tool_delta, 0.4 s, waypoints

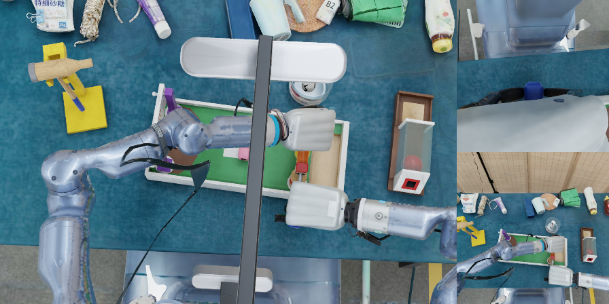R 134 1111 185, -21 96 -16, -97 -19 13, 25, tips -6 97 114, -22 116 144, -25 79 89, -39 79 74, -58 82 68. L 158 1109 366, 1 99 17, 100 0 -6, 20, tips 3 97 118, 24 115 143, 24 77 86, 39 75 74, 56 75 66. Camera 1244, 0 96 28, 100 0 0

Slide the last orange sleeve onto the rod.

R515500502500499500475t500500501i500500500m500500500 L512502500498501508480t500500500i500499500
